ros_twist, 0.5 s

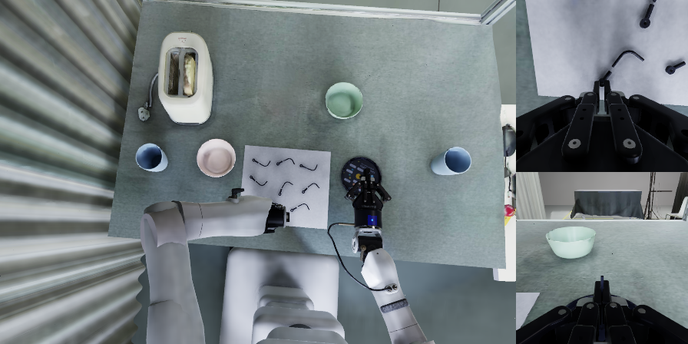R 466 -178 60, 99 -2 -17, -2 -100 0, 4. L 320 109 18, 0 0 -100, 6 -100 0, 8. Camera 298 130 1049, 15 1 -99, 6 -100 0

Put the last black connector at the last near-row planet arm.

right_twist: {linear: {x: 0.000, y: 0.000, z: 0.000}, angular: {x: 0.00, y: 0.00, z: 0.00}}
right_gripper: {position: 0.000}
left_twist: {linear: {x: 0.001, y: 0.001, z: 0.012}, angular: {x: 0.01, y: 0.00, z: 0.00}}
left_gripper: {position: 0.023}
